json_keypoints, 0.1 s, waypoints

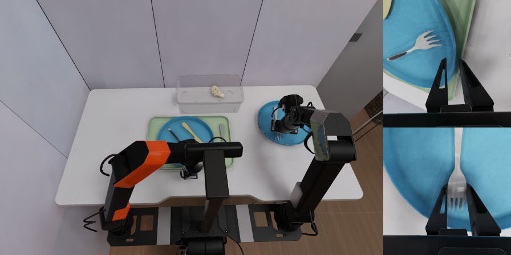R 352 -351 20, 34 -5 -94, -17 -99 0, 25. L 192 62 36, 39 13 -91, -92 -4 -40, 17. Camera -156 49 843, 55 -1 -84, -2 -100 -1
{"right": {"points": [311.1, -344.1, 133.0, 355.4, -328.3, 20.3, 347.8, -372.8, 20.1]}, "left": {"points": [144.9, 46.5, 145.3, 174.9, 60.9, 28.5, 208.4, 62.3, 43.0]}}

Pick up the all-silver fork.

{"right": {"points": [310.4, -339.1, 162.6, 352.6, -336.4, 49.9, 349.2, -356.1, 49.9]}, "left": {"points": [143.4, 45.8, 146.0, 173.6, 60.4, 29.4, 206.2, 61.5, 43.5]}}
